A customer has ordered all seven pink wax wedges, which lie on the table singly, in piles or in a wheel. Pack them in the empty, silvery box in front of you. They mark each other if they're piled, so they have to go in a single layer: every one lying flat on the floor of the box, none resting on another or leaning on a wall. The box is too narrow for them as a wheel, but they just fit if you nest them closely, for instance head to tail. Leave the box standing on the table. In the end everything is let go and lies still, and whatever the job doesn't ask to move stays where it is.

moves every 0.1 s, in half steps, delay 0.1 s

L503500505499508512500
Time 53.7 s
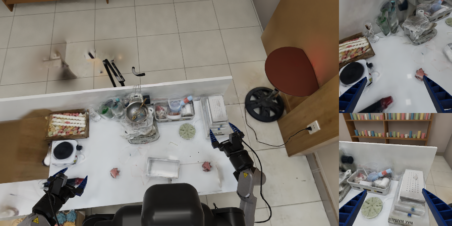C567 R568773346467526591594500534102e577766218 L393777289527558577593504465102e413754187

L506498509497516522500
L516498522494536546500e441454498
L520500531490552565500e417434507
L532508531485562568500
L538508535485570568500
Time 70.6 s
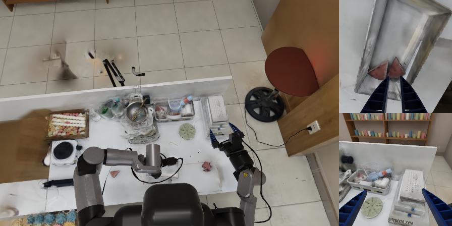C567 R568773346467526591594500534102e577766218 L483822300500600500530500405019e424725290

L389474495500488502506
L380490495500488500506
L373500491500486500510
L373502491500486500507
L377502490500486500511e418482425
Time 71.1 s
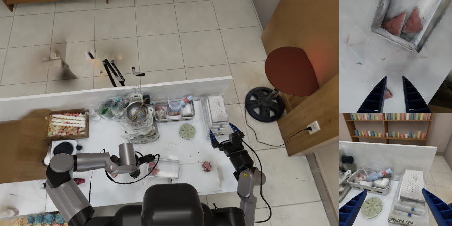C567 R568773346467526591594500534102e577766218 L453816299500600501540501408028e401716280

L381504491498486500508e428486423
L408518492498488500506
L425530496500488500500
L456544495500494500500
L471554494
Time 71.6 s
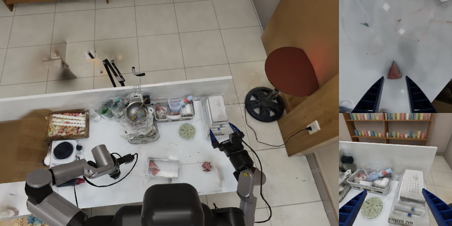C567 R568773346467526591594500534102e577766218 L429821298500600501548501412039e387713266

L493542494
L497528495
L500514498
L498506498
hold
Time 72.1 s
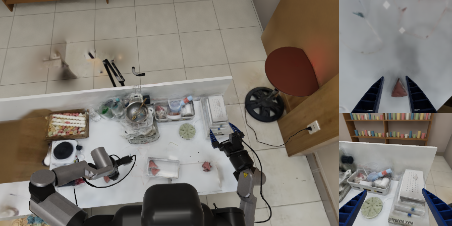C567 R568773346467526591594500534102e577766218 L427828298500600501548500413039e388717266

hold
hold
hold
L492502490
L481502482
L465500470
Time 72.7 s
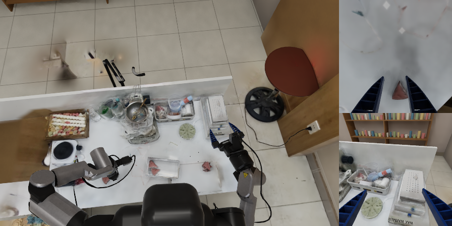C567 R568773346467526591594500534102e577766218 L426828297500600501549500413039e387716265

L457500464500498500500
L459512465
L464522468
L480532479498500500495
L488536491498498502495
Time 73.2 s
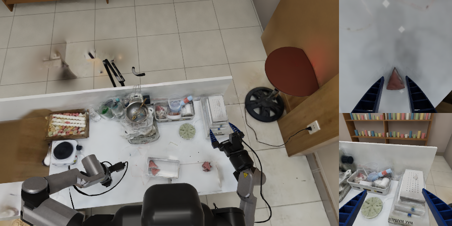C567 R568773346467526591594500534102e577766218 L417831290501600501549500413038e383714259

L500528498500500500494
L500518498
L498510500500500500479
L500504500500500500480
L500500500500500500489
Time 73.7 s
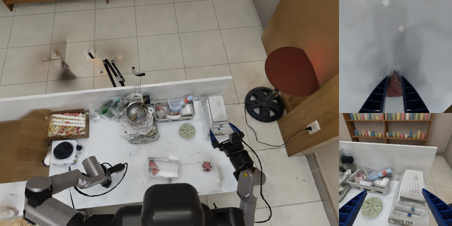C567 R568773346467526591594500534102e577766218 L416836289501600500549500413021e384717259

L500500498500500500494
L500500498500500500494
L500500498500500500494
L514480501500512500504
L528458504500524500500
L560426517500550500500
L585404524502572500500
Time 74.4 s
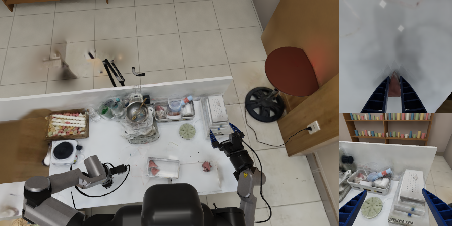C567 R568773346467526591594500534102e577766218 L420831289500600499536499407018e385716261

L616418533502582498500
L628440532502586498500
L636468531502588498500e566536573
L632488532502586498500e581546572
L635498527500584498500
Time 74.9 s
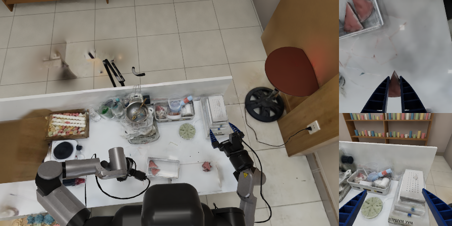C567 R568773346467526591594500534102e577766218 L450816295500600500459500409018e397715276

L631496530502586500500
L629496530502586500500
L625498529500584500500
L601498524500570500500
L584498520502558500500
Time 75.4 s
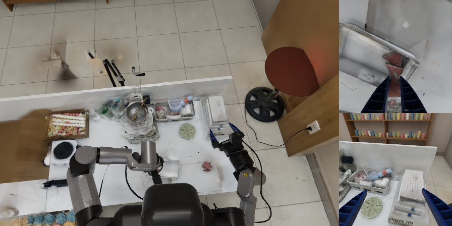C567 R568773346467526591594500534102e577766218 L484816301500600499406500465018e423721291

L552508515502536500500
L531516509502518500500
L507520504500508502500
L504516501
L500510502
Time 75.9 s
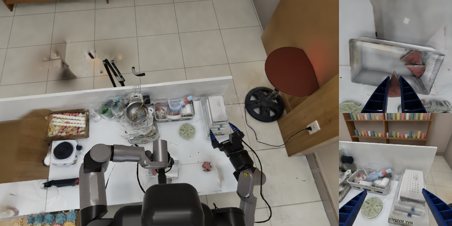C567 R568773346467526591594500534102e577766218 L494819304500600499401500490018e434723294

hold
hold
hold
L500514502
L500528502
L498546498
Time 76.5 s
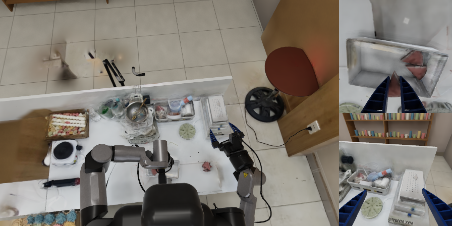C567 R568773346467526591594500534102e577766218 L494821304500600500401500490018e435725293

L498556498500498500500
L497552497
L498542500
L500528500
L498518498500496500500
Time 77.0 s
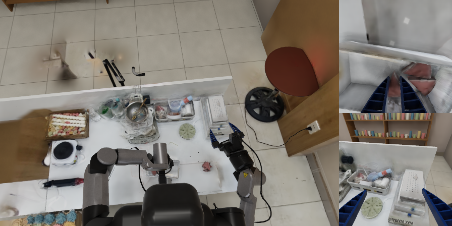C567 R568773346467526591594500534102e577766218 L494833304500600500401500489018e437731291

L492508500500482500500
L485504501500470500500
L485502505500472500500
L489504502500480500500e486514491
L494502501500490500500e489512494
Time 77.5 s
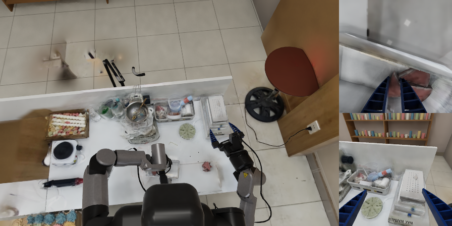C567 R568773346467526591594500534102e577766218 L491835304500600500404500471018e436733290

hold
hold
hold
R499500496495500497500 L498498500500498500514
R498500489489500494500 L498498500500498500506
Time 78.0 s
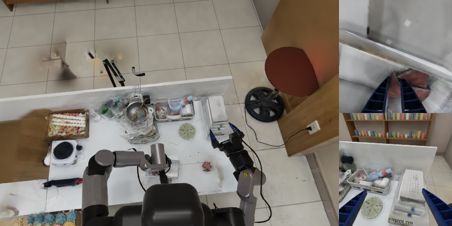C567 R568774346467527591594500534102e578766218 L491836304500600500405500468020e435734290

R492496478481498486500 L498478502
R490496469469496481500e552480515 L498460502
R486492462466494478500e564474528 L480428506
R483496457466492476500 L462404506
R483508455466492476482 L426396513
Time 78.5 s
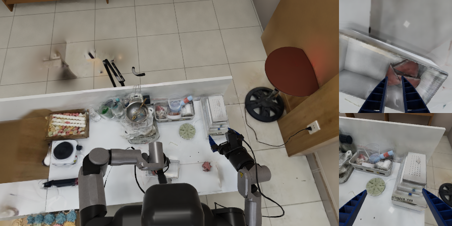C567 R567775337471554579593497536102e588762222 L487825304500600499405500468024e428728290

R485520456464492476482 L401400512
R483540455464492478475e571448550 L379428513502500500529
R483552457464492478483e567444549 L375450512502500500529
R486568450460490477478 L372476507500498500540
R486568452461490479486 L373494510500498500528
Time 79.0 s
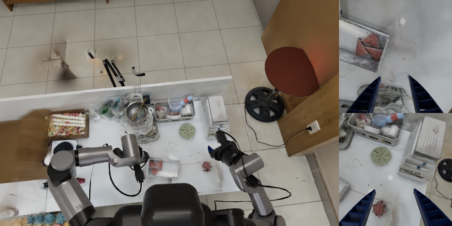C567 R563786325480582554590494543067e602751235 L459806307500600500405500469057e404712283

R488570450459490479493e555414577 L390502505500498500538
R492570451459490479500e538418588 L407502503500496500525
R496568454461490479500 L436500501500496500514e467498462
R491566455461490481500 L459500501e479504475
R491566463466492485500e479472577 L485502501
